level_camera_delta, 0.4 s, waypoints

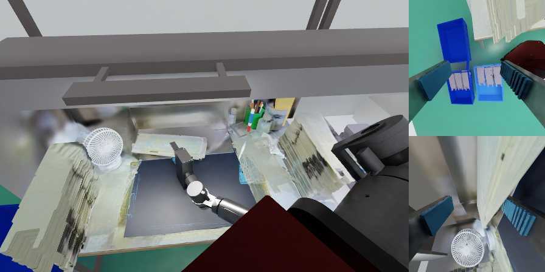R -134 665 567, -46 17 87, -1 98 -20, 73. L -559 402 19, -16 96 24, 98 17 -3, 74. Base. Head -39 45. Camera 739, 0 71 71, 100 0 0

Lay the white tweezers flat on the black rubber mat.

R529480459492518515463 L500500500 B500500500 E500499
